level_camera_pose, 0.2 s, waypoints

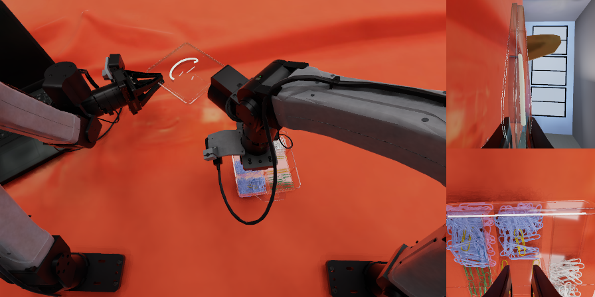R 59 498 189, 1 100 0, -12 0 99, 17. L -166 452 376, 85 10 52, 8 -100 6, 14. Camera 565, -1 92 40, 100 1 0
R515625297501600500488500599017 L459613344585510552508400506014

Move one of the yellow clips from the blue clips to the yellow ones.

R515626297501600499488501599018 L459613344585510552508401507008
